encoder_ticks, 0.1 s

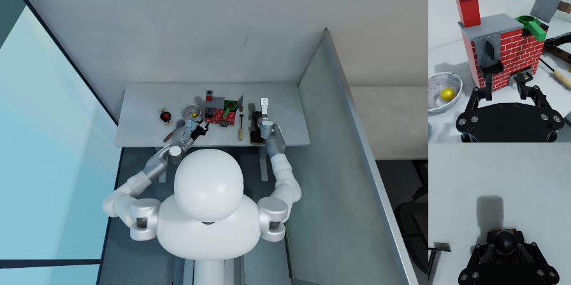R joints 43 28 -36 -61 51 33 -13, 697 -299 32, 82 2 -57, 3 -100 0, 33. L joints -30 40 52 -105 -48 11 14, 546 34 150, 83 -54 -14, -55 -84 0, 33. Camera -129 -11 1228, 46 -1 -89, 0 -100 1
2542,2370,1637,1357,2626,2427,1902,33,1707,2500,2641,859,1501,2171,2210,33

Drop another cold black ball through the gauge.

2537,2391,1664,1271,2657,2495,1856,22,1707,2500,2641,859,1501,2171,2210,34
